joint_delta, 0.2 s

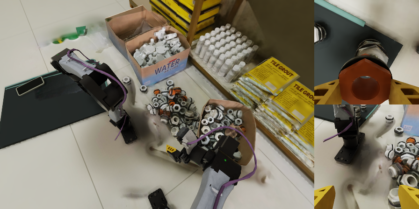R joints 23 80 63 -68 -63 -83, 161 0 225, -31 84 -45, 94 34 -1, 66. L joints 114 78 65 -76 9 95, -68 440 149, 13 7 -99, 34 -94 -2, 42. Camera 33 -87 784, 22 41 -89, 89 -46 1

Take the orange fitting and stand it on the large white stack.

R500501500500500500501 L506501501482499505495
